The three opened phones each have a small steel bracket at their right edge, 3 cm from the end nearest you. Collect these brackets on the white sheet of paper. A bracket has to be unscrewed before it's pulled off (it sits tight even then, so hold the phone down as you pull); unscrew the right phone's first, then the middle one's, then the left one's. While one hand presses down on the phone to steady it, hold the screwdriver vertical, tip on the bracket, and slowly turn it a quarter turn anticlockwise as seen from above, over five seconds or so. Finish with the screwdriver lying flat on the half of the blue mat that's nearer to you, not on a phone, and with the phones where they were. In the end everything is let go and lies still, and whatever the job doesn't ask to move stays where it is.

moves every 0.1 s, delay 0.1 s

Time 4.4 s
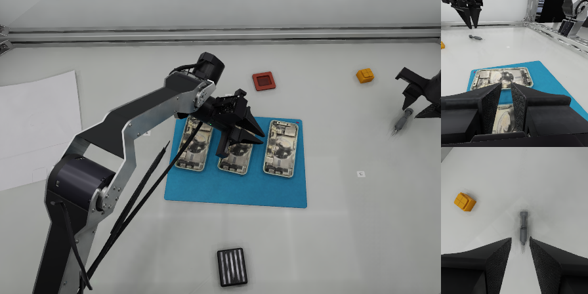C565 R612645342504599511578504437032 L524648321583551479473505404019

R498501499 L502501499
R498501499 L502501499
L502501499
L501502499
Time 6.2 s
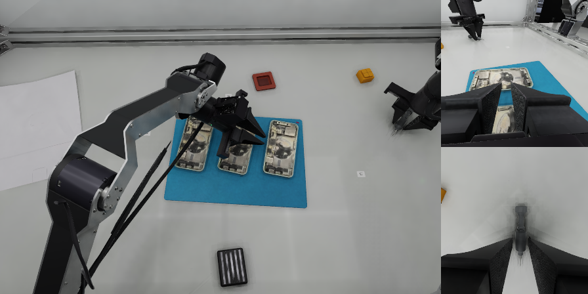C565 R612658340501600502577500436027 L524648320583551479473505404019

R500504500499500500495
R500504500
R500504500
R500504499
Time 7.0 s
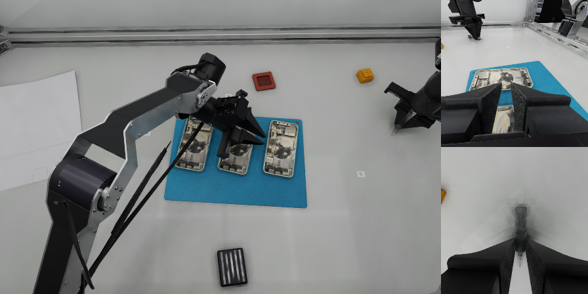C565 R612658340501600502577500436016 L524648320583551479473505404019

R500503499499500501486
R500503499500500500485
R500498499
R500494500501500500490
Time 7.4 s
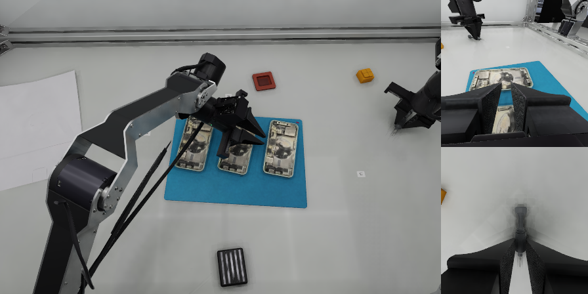C565 R612658340501600502577501436016 L524648320583551479473505404019

R500481500504500499490
R500468501506500498490
R501472502506500498490
R502477506506500499490
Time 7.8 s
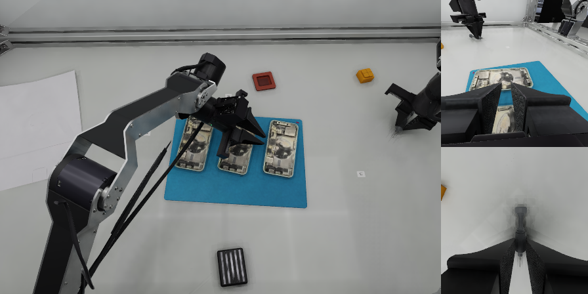C565 R612655339501600504577501436016 L524648320583551479473505404019

R501486505503500499490
R502489504
R502490504
R501490503
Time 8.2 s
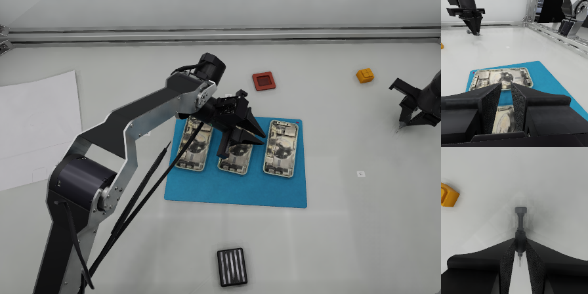C565 R612653340502600505577502436016 L524648320583551479473505404019

R501493503
R501494502
R500496501
R500498500
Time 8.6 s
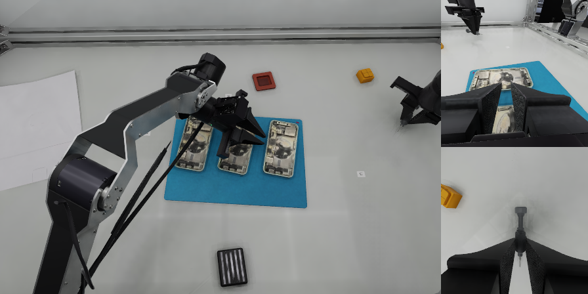C565 R612651340502600506577502436016 L524648320583551479473505404019

hold
hold
hold
R489494492501506500490
R479488484501512501490
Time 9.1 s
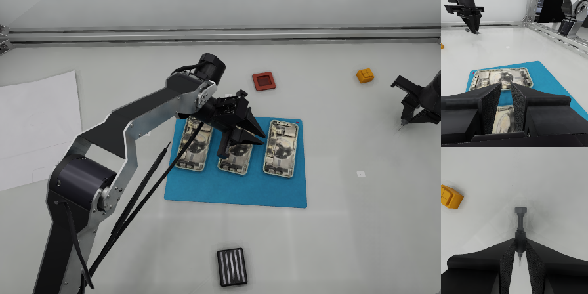C565 R612651339502600506574502432016 L524648320583551479473505404019

R471487481501513500490
R468489482502513500490
R467496480502512500490
R468499479502512500490
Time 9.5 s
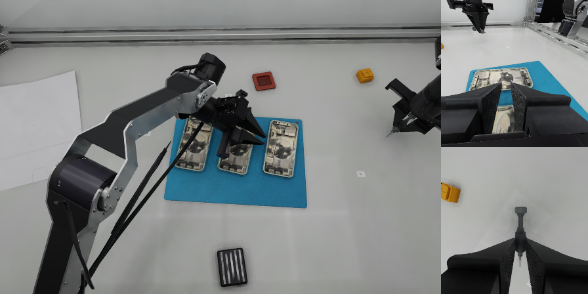C565 R601648331503600506558503418016 L524648320583551479473505404019

R469503479502512500490
R471506481502510500490
R480505488502506500490
R484506491501504500490
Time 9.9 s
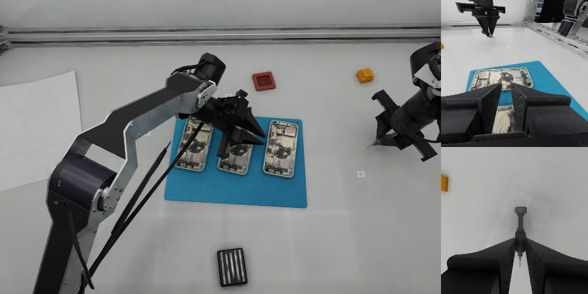C565 R591650324504600506544504411016 L524648320583551479473505404019

R486507492502505500490
R487508491501504500490
R488507493501503500490
R492505496
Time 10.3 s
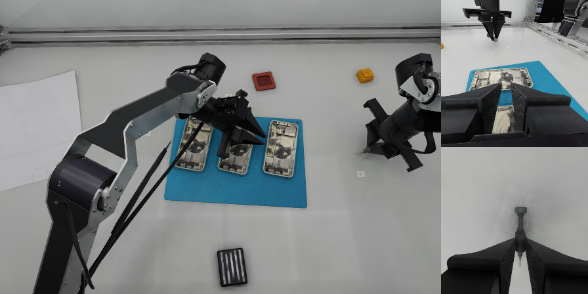C565 R587653320504600507538505407016 L524648320583551479473505404019

R495506499500501500490
R498507501
R499509502499500500490
R499508501
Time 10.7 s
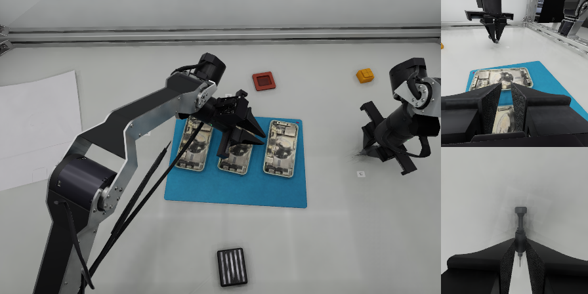C565 R586654320504600507537505407016 L524648320583551479473505404019

R499508501498500500490
R500508502
R500507502
R499504502
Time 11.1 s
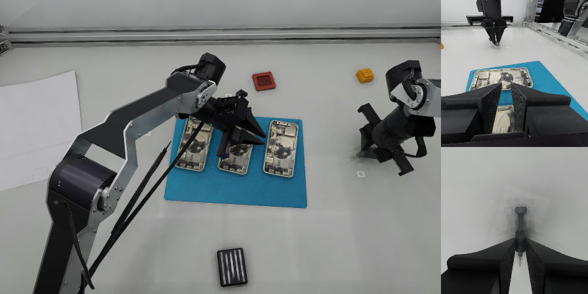C565 R586656320504600504537503407016 L524648320583551479473505404019

R499502502
R500502502
R500502502
R500502502
hold
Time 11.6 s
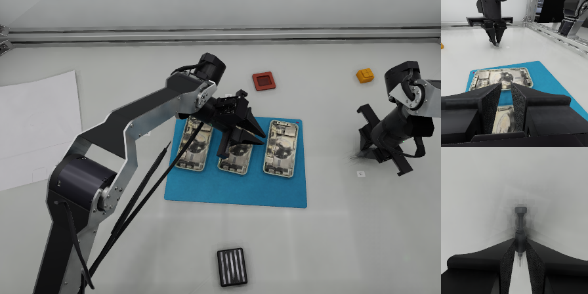C565 R586657320504600505537503407016 L524648320583551479473505404019

hold
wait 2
R500502500499500500490
R500504500498500500490
R500504500
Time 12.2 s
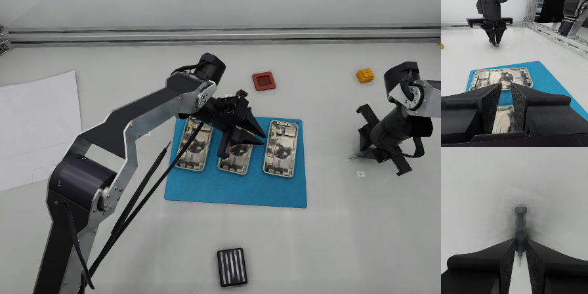C565 R586658321504600504537502407016 L524648320583551479473505404019

R499503500
R499501499499500501514
R499501499499500501510
R500501499499500500508
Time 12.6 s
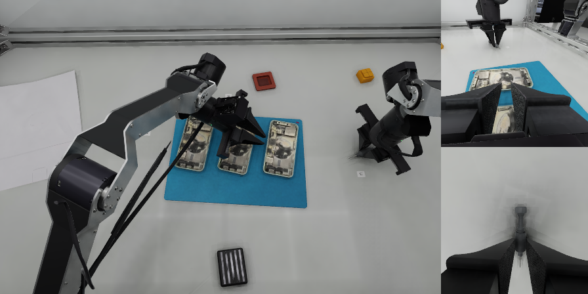C565 R586658321504600504537502407025 L524648320583551479473505404019

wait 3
R500497499500500500500
R500494499501500500500
R500483499505500500500
R500473499508500500500
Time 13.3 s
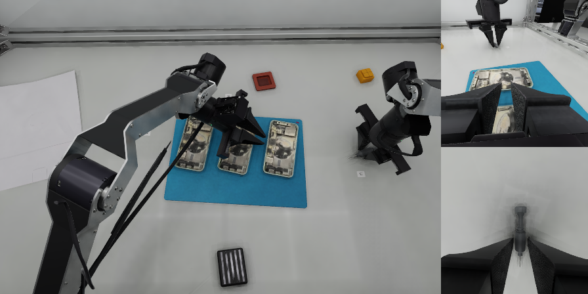C565 R586657320504600504537502407025 L524648320583551479473505404019

R500471502503499506500
R500475503497497511500
R504482503493498514500
R504489502492499515500
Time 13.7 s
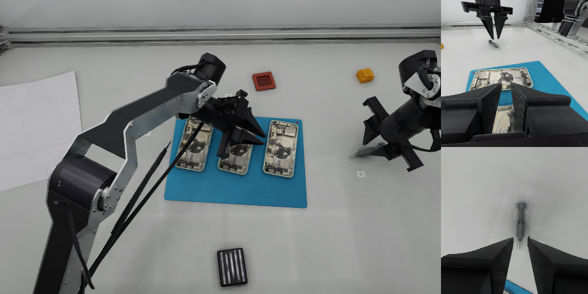C565 R584648320491600502540505409025 L524648320583551479473505404019

R504493502493500515505
R504494502494501515505
R504496502495501516500
R504497502496501517500
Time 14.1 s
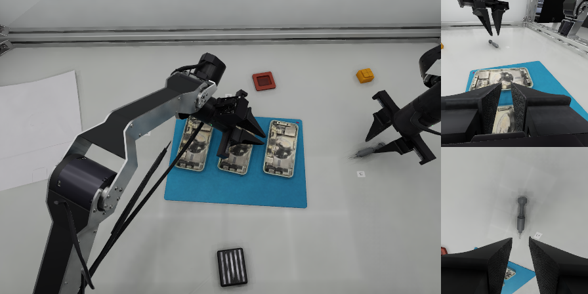C565 R584645320469595492540506409030 L524648320583551479473505404019

R505501502496502517500
R504503501496503516500
R504504501498503510500
R504502500499501503500
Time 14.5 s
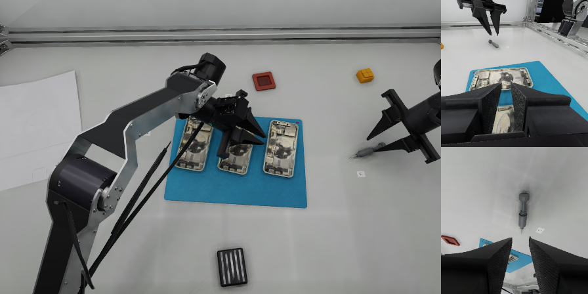C565 R585646320451586489537509407030 L524648320583551479473505404019

R502499501
R501498501
hold
hold
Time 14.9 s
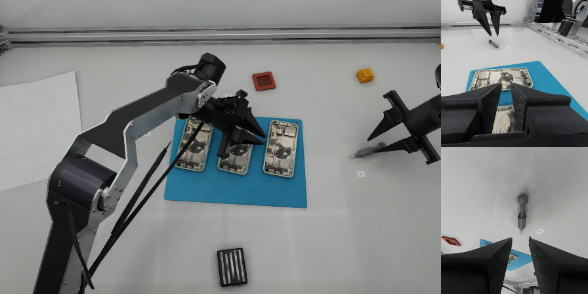C565 R585646320450586489537509407030 L524648320583551479473505404019

hold
R501513501497500501500
R500528501493500502500
R500525500494500502500
R500520498495500502500
R500515499496500501500
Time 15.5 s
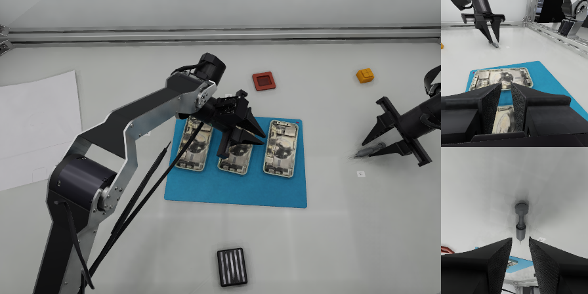C565 R585654320448584483537504407030 L524648320583551479473505404019

R500511501
R500510500497500501500
R500509499
R501508499
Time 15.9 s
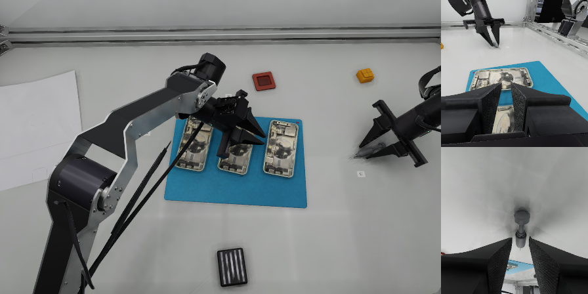C565 R585657320448583481537501407030 L524648320583551479473505404019

R501505499499500500493
R501503500499500499493
R501504500500500499495
R500503501
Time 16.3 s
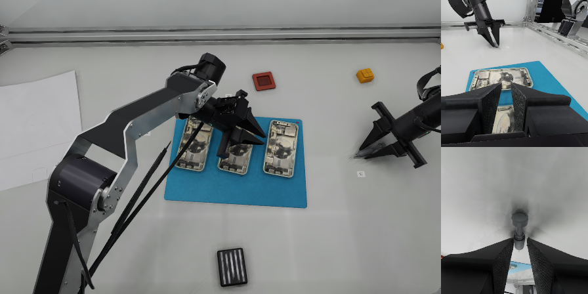C565 R585658320448583479537500407023 L524648320583551479473505404019

R501503501
R501503501
R501503501500500500477
R501503501500500500477
R500503501500500500485
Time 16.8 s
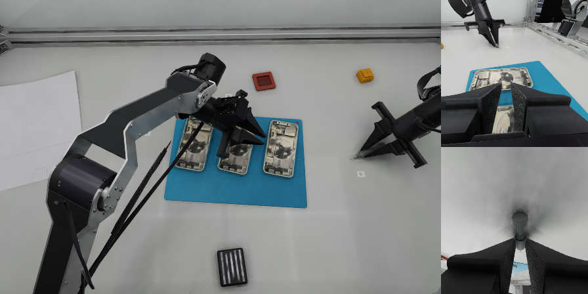C565 R585657320448583480537501407016 L524648320583551479473505404019

R500503501500500500485
R500503501500500500485
R500498501501500500490
R500494501502500500490
R500481502505501499490
R500468502508501498490
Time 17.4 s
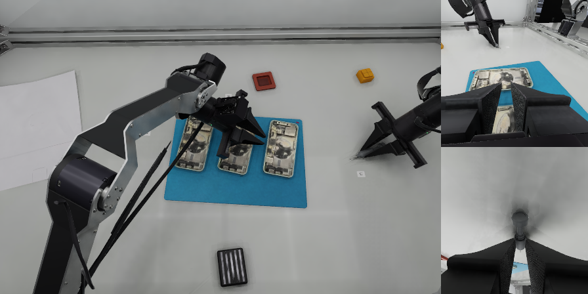C565 R585657320448583481537502407016 L524648320583551479473505404019

R499472501506500499490
R499481501503500499490
R499491499
R499494498
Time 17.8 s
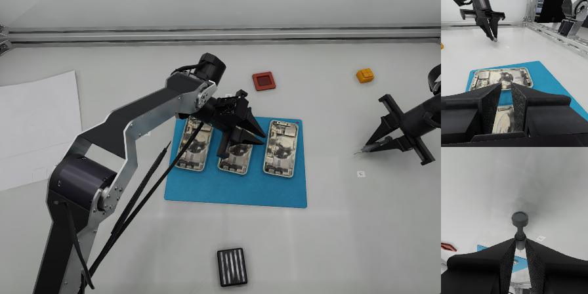C565 R586651321450586486537507407016 L524648320583551479473505404019

R499494498
R499495498
R499496499
R499497499
R499498499
R500498500
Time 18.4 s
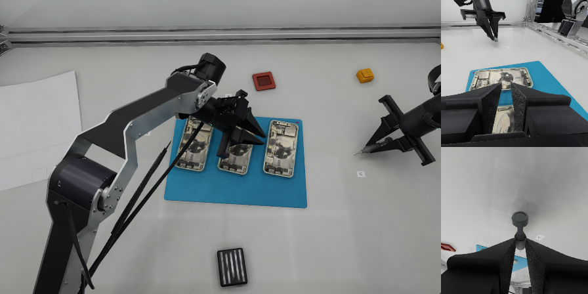C565 R585651320450585485537506407016 L524648320583551479473505404019

hold
hold
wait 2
R494494499502495494490
R488489498503490489490
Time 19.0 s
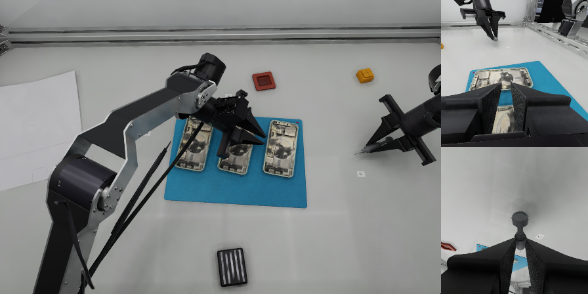C565 R586650320452586485538505408016 L524648320583551479473505404019

R483486498505487486490
R482488499507486485490
R482490499507487485490
R482491499508487485490
